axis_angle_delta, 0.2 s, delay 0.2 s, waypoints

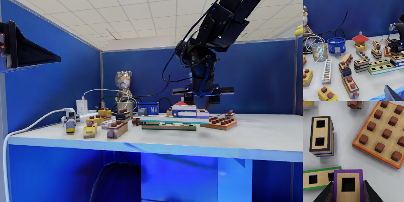R 408 -180 78, 67 -18 -72, -27 -96 -1, 31. L 217 190 193, 85 -53 1, -53 -85 0, 88. Camera -54 -23 124, 100 1 -4, 1 -100 -1

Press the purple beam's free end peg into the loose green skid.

right position: 1.4 1.6 -1.1; rotation: -0.06 -0.26 0.96 4.7; gripper: 1.8
left position: 0.0 0.0 0.0
